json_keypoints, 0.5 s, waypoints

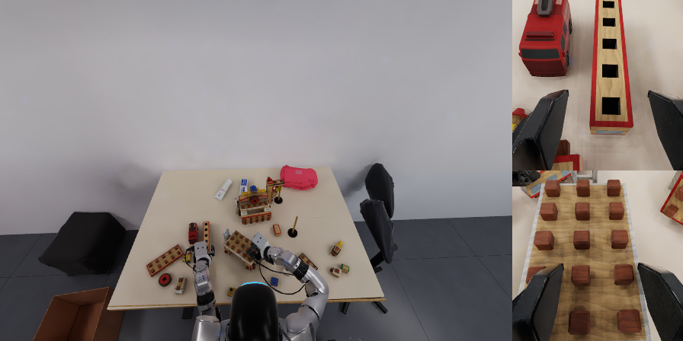R 332 17 98, 46 70 -54, 83 -55 -1, 54. L 342 238 55, 85 17 -50, 21 -98 2, 59. Camera -61 -8 1004, 70 1 -72, 2 -100 1
{"right": {"points": [277.3, -67.1, 163.3, 301.3, 37.8, 98.5, 363.1, -3.1, 97.6]}, "left": {"points": [239.9, 217.5, 114.3, 350.2, 199.8, 55.3, 333.6, 277.0, 54.0]}}

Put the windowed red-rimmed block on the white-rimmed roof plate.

{"right": {"points": [277.5, -65.1, 168.6, 303.3, 42.2, 108.3, 365.8, 1.0, 108.3]}, "left": {"points": [239.9, 214.4, 114.7, 351.2, 196.6, 57.7, 334.7, 273.6, 55.9]}}
